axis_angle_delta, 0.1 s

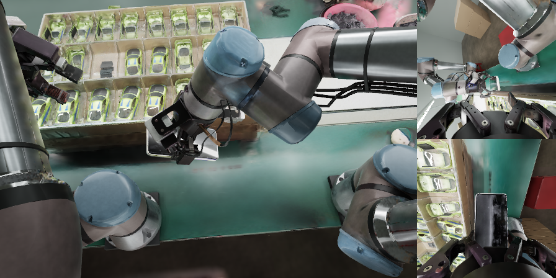R 118 167 203, 6 40 -92, -100 0 -7, 80. L 143 320 378, -23 -75 -62, 18 59 -79, 87. Camera -196 112 788, 47 -3 -88, -9 -100 -1

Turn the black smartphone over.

right position: 0.3 5.0 7.1; rotation: 0.68 0.07 -0.73 14.1; gripper: 6.0
left position: 0.0 0.0 0.0; rotation: -0.75 -0.32 0.58 0.1; gripper: 8.7
